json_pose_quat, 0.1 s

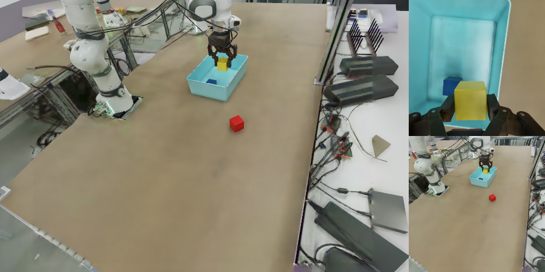R 504 315 157, -3 3 -100, 100 7 -2, 51. Camera 886 -596 734, -35 56 -75, 90 41 -11
{"arm": {"position": [0.504, 0.315, 0.157], "rotation": [0.021, -0.682, -0.731, -0.003], "gripper": 0.051}}

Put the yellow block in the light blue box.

{"arm": {"position": [0.453, 0.352, 0.127], "rotation": [-0.001, -0.720, -0.694, 0.000], "gripper": 0.010}}
